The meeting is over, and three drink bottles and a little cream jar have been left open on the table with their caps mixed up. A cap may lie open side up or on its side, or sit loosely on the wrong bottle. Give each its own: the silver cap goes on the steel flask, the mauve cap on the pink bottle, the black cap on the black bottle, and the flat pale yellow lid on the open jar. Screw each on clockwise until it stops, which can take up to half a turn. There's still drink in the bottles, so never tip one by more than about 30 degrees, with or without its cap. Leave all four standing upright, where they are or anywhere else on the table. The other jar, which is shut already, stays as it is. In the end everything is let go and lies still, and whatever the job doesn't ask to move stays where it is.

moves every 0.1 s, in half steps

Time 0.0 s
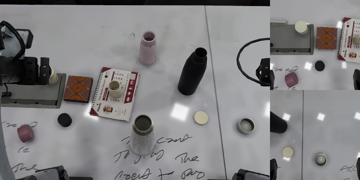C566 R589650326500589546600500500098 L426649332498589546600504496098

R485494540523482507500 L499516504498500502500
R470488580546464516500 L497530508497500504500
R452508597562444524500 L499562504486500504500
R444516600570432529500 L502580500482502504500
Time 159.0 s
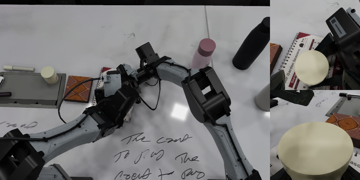C566 R473719345412525459459502591049 L476700344491559580599501510071

L501530538496518502500
L509530537496520502500
L509528527496516502500
L506526515494512503500
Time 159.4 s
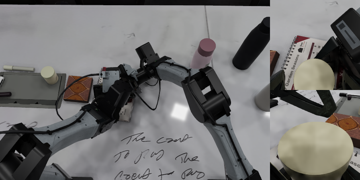C566 R473719345412525459459502591049 L476703349495559580600502505071

L505522509494508503500
L503518506496506502500
L503518506496506502500
L501518504496504502500
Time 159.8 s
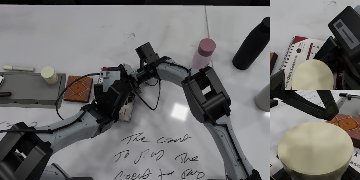C566 R473719345412525459459502591049 L476703349496559581600502503071

L501516504494504501495
L501518504494504501495
L501514504496502501494
L502508502498502500494
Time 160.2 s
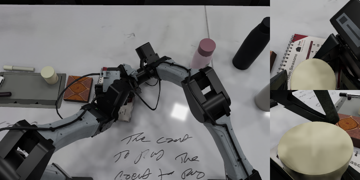C566 R473719345412525459459502591049 L476705349497561579600503502065

L502502502500502500494
L502498502500500500494
L500498502500500500494
L498500500500500500494
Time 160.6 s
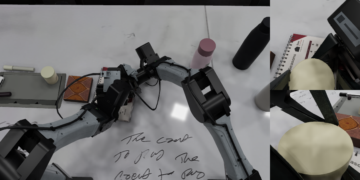C566 R473719345412525459459503591049 L476705349497561579600503501055

L498500500500500500494
L500500500500500500494
L502500500500500500494
L502500500500500500495
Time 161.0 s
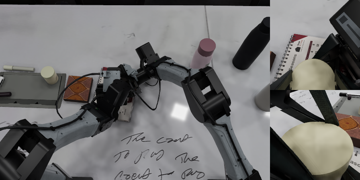C566 R473719345412525459459503591049 L476705350497561579600503502051

L502500500500500500495
L513496504504514498507
L526492511507526495500
L525492509505540495500
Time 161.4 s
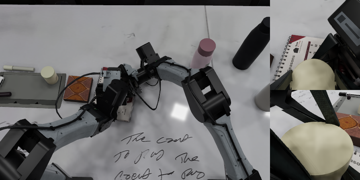C566 R473719346412525460459502591049 L477706350501560580600502497051

L525490503506548497500
R497496494 L509498495500546500500
R497496492 L496506488496542502500
R497496492 L498506488496546502500
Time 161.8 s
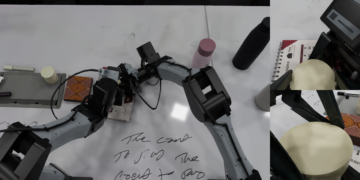C566 R473719346412526461460503592049 L477706351515560579598501481051

R499496492 L500506486497552504500
R499496494 L509512475495566505500
R501496496 L514518466493576507500
R504496498 L513518462493580507500
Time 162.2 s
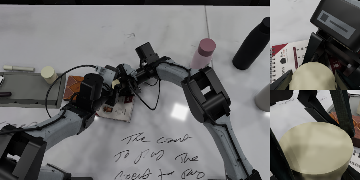C566 R472719346412526460459502591049 L477706351536560571590498456052

R506496497 L513520456495580509500
R508498499 L514522452493580509500
R506498497 L514524450491580507500
R506498499 L514526448489580505500
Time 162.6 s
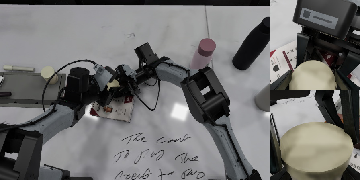C566 R472719345412526460458501591049 L477706349556561557572499430051

R506498499 L511526444486580502500
R504498499 L509522446486576500500
R504498501 L508520449488576500500
R504498501 L506516449490572497500
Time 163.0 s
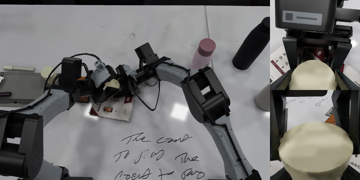C566 R472719345412526459459502591049 L477706348570562536548497412052

R504498499 L506512449492566497500
L504510449492560497500
L502508451492556497500
R498498502 L498506456489550495500
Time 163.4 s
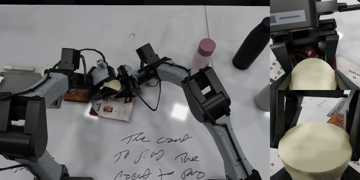C566 R473719344412524458458503591049 L478706346577562516522497403051

R497498504 L497504458489546495500
R495498505 L497502460492546497500
R495498505 L497500464494546497500
R495498505 L498500466496544497500
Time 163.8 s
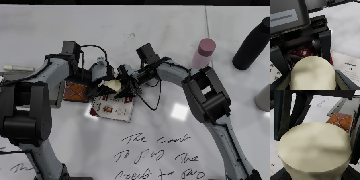C566 R473719345412524459458504591049 L477706346579562501505495400052

R495498505 L498500468498544496500
R495498505 L496500470499540496500
R497498504 L494498472500538498500
R497498504 L498500482504534498500
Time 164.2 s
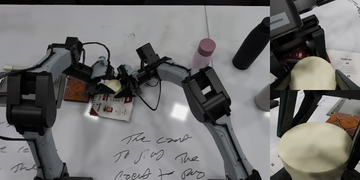C566 R473719345412525459459504591049 L477706346579561490490496401052

R497498504 L499500494506530497500
R497498504 L500500498506522497500
L500502502506516499500
L500502498504510499500
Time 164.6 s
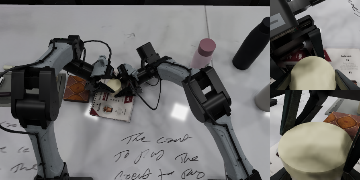C566 R474719346412526460459502591049 L477706347578560484480499402051

L499502496502508500500
L499502496502506500500
L499502496502506500500
hold
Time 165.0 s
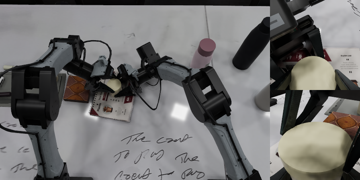C566 R474719346412526460459502591049 L477706347578560484480500402051

hold
hold
hold
hold
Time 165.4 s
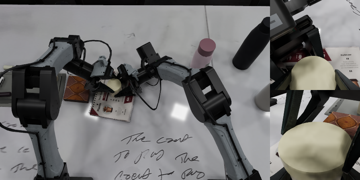C566 R474719346412526460459502591049 L477706347578560483478501403051

hold
hold
hold
L500496498
L500492498
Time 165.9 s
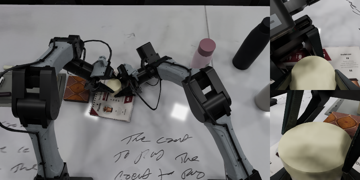C566 R473719346412526460459502591049 L477706347578560482477501403051

L500492498496500502526
L502492498498498500526
L504492498496496499515
R502502502 L504492498494494499500
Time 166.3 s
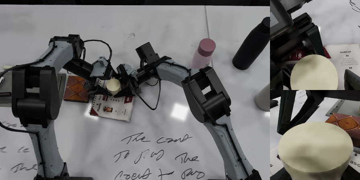C566 R473719345412525459459503591049 L477706347577561482475503403075

R502502502 L504492498494494499500
R502502502 L504492498494494499500
R502502502 L490480487488496500500
R502502502 L477470475480498501500
R502502502 L465456476480500501500
R502504502 L454446486484500498500
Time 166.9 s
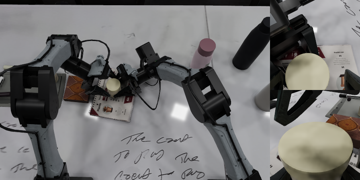C566 R473718345412525459458502591049 L474703345577561480476498403075

R506506499498500496540 L445448525504490498500
R507508495495500495540 L443458558518484498500
R511506495493500495540 L464484537512486496500
R514504496493500493512 L489502509502492498500
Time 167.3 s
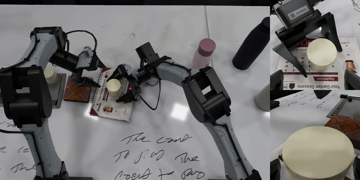C566 R473718345412524458458503590093 L466698352578562489483505402075

R518496500493502493508 L507510489494498497500
R522488501493502493500 L508508485492500497500
R527478503493502493500 L509498491494500497500
R531466508493502495500 L509498491494500497500
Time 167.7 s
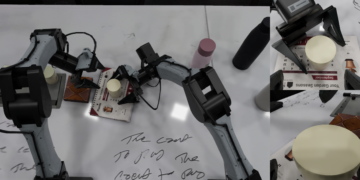C566 R474718343413525456457506590097 L466700351578562489483504402075

R540452511491502493500 L509498491494500497500
R545446506489502491500 L509498491494500497500
R551434506489502491500 L509498491494500497500
R555426505489502493500 L507498491494498497500
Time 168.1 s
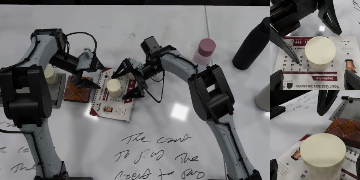C566 R479710346413524456457509590097 L466700351578562488482503402075

R543418539513504504500 L505498493494498497500
R531414571534508514500 L503498494496498497500
R526458549519508508500 L502494498
R530512512491508495500 L502496498
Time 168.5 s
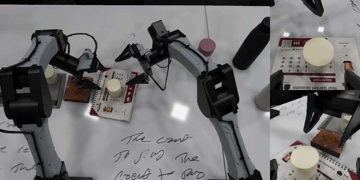C566 R482698354411523462459493591097 L466700350578561488483502401075

R523534491480506488500 L502496498
R517528490484504488500
R510506499493504493500
R508500501495502495500
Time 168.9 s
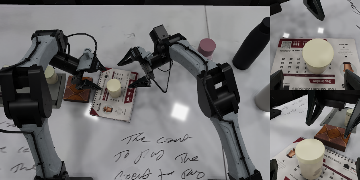C566 R484703353411523461460500592097 L467700350579560487483501401075

R508500501495502493500
R510500499495502493500
R508500501495502495500
R508502501497502494500
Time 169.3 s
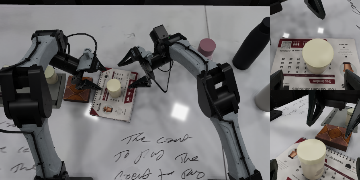C566 R485702353411523461460503592097 L467700350579560487483501401075

R506502503
R504502503
hold
hold
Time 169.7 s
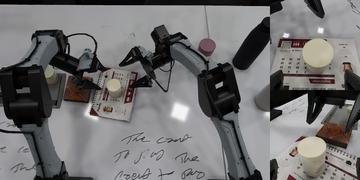C566 R486703353411525461461504592097 L467700350579560487483501401075

hold
hold
hold
hold
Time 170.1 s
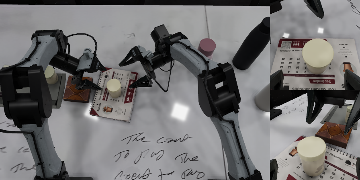C566 R486703353411525462461504592097 L467700350579560487483501401075

hold
hold
hold
hold
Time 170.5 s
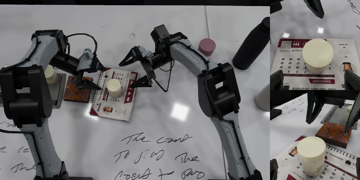C566 R486703353411525462461504592097 L467700350579560487483501401075

hold
hold
hold
hold
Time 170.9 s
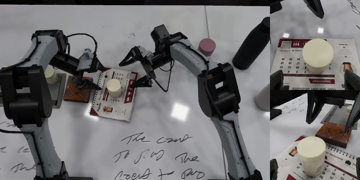C566 R486703353411525462461504592097 L467700350579560487483501401075

done
